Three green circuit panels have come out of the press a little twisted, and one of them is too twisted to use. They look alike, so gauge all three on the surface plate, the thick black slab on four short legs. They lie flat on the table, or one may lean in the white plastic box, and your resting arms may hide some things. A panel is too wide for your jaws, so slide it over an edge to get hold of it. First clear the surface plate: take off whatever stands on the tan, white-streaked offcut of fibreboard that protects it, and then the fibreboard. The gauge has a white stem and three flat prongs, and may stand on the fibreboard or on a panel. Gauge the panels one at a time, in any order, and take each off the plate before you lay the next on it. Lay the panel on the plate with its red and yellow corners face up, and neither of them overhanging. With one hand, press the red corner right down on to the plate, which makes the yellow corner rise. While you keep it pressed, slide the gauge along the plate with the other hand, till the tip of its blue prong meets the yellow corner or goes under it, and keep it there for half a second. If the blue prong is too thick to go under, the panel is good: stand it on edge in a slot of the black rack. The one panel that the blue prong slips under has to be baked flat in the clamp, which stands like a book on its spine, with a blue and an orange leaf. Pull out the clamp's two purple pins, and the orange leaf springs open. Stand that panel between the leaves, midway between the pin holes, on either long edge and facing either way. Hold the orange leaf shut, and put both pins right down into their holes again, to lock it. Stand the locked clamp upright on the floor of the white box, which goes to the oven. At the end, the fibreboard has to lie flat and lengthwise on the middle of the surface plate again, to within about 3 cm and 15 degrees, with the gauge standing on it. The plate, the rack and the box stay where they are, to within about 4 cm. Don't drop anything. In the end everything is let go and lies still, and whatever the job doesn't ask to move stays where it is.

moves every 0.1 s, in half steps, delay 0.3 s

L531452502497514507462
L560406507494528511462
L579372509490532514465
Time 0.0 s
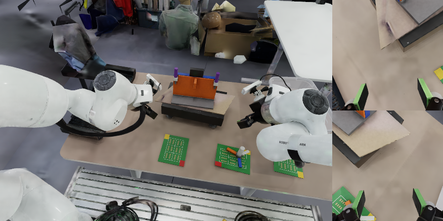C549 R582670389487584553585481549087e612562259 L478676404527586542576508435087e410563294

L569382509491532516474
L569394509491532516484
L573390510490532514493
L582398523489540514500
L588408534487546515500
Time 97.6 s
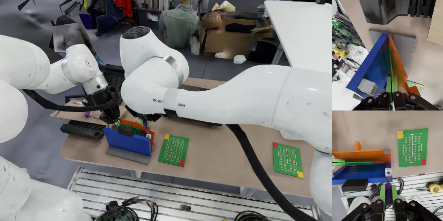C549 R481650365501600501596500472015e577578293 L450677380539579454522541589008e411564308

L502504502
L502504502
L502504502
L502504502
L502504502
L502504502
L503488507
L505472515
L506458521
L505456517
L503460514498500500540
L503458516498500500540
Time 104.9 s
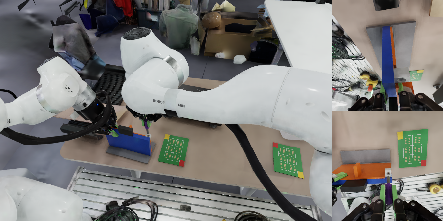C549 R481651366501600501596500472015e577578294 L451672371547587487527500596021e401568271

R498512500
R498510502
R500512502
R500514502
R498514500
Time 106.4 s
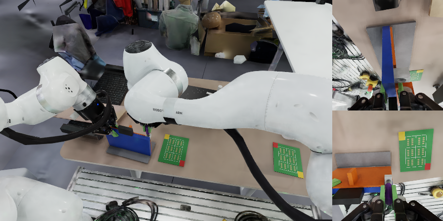C549 R481661366501600501596500472015e576579294 L451672371547587487527500596021e401568271

R500512502
R500512500
R498512500
R498510502
R498508502
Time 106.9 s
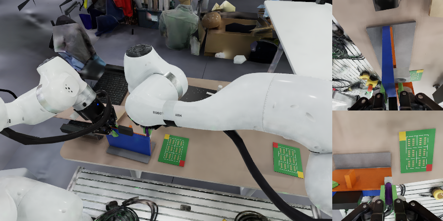C549 R481663366500600501596500472015e576579295 L451672371547587487527500596021e401568271

R498512502
R498512502
R498510502
R500500500
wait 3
R500500500500500500517 L500500500500502500524
R500500500500500500517 L500500500500502500524
R500500500500500500517 L500500500500500500524
R500500500500500500509 L501500494498502500516
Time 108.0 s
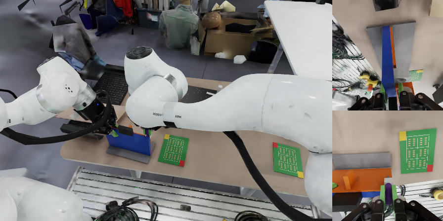C549 R481664366500600501596500472015e576579295 L451672371547587487527500596021e401568271

L499500496500502500508
hold
hold
hold
hold
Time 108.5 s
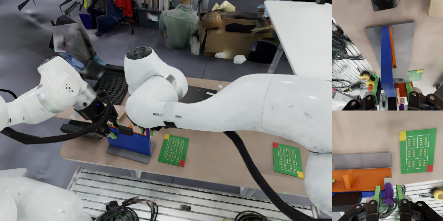C549 R481664366500600501596500472032e576579294 L451673372547587487527500596045e401568271

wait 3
R502462500 L479462506502502502500
R502422500 L456424513505504503500
R533414481500482500518 L445428521519522515489
R562442464502466502518 L452468524531540525489
R561482466505452503514 L473506528538544527492
R541492478505440505505 L473510528539544525500
R520498488505438505500 L472512524539544525500
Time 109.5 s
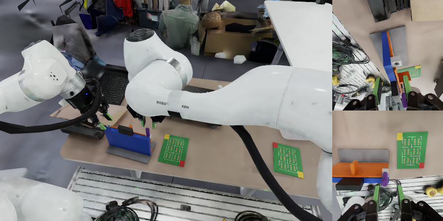C549 R485651364500600502598500481040e580576291 L442661375539592491539492592038e400570265

R519500492505438505500 L474514523539544525500
R520496488507438505500 L474514525539544525500
R516494487505438505500 L474514523539544525500
R515498491505438505500 L470516526539544525500e505522460
R515498493505438505500 L469516528539544525500e508520466
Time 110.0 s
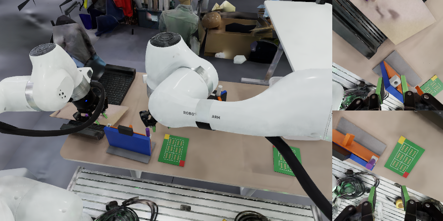C549 R494648360495600506593503536049e591568282 L434663382517597515577478560034e399574258

R515496491505438505500 L462520534540542527500
R514496489505438505500 L460520536539542525500
R515496491505438505500 L447526551537542523500
R515498491505438505500 L431532564537542521500
R509498496503466504500 L415544586530536519500e460436640
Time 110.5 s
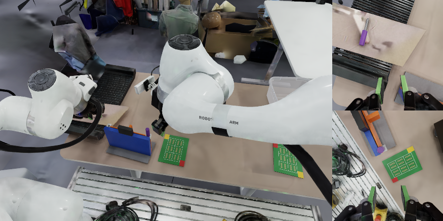C549 R498647357487599507557502582049e597565276 L426667389506589545598486516034e398578252

R504498499500494502500 L395558602525528514500e504418693
L422546572514516508500e516438650
L468520533505506503500e510476573
L506494501
L497492494
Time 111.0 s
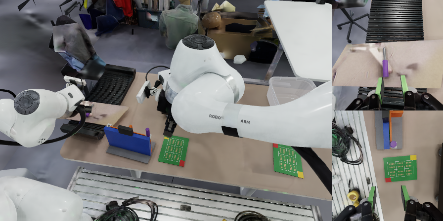C549 R501646356483598505527500596049e600564273 L408675405508578562599499489034e392570269

hold
hold
hold
L501522518
L504544534
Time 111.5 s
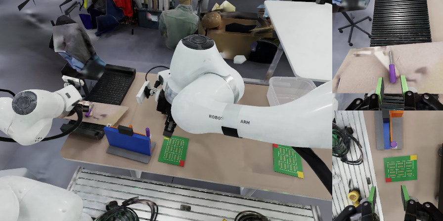C549 R501646356483598505527500596049e600564273 L407676407508577563599500488034e394567279

L506554533498498500500
L507542525
L495520507
L497524496
L502518498
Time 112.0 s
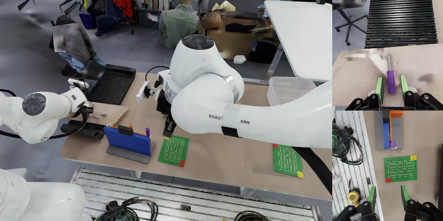C549 R500646356483598505527500596049e600564273 L408684412509578562599499487034e404564297

L500504502
L498496500502500500466
L498500498500500500466
L498500498500500500469
L498500500500500500478
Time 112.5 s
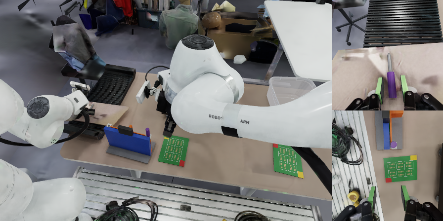C549 R500646356483598505527500596049e600564273 L408688413508578562599500488032e408564303

L498500500500498500486
L500500500500500500486
L500500500500500500486
hold
hold
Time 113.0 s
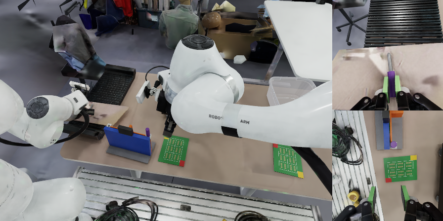C549 R500646356483598505527500596049e600564273 L407688413507578562599500489014e407564303

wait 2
L500476500
L500450500
L496434499
L496436499
L503468495e421520430
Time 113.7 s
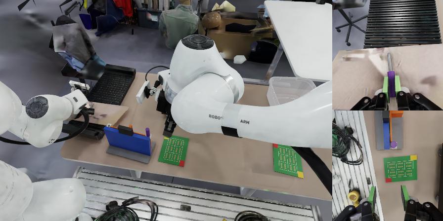C549 R500646356483598505527500596049e600564273 L408685413508577563599499488014e406564300

L503488493e459512465
L499504496
L500504502
hold
hold
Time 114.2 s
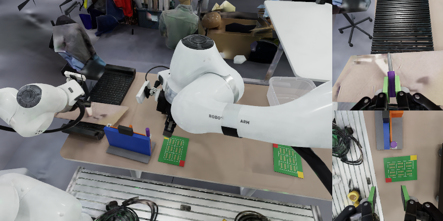C549 R500646356483598505527500596049e600564273 L407675413508578563599499489014e392567283

hold
hold
L519484482480490514490
L538466464460482526490
L558444452446476535490e460522451
L559440448442474536490e498498513
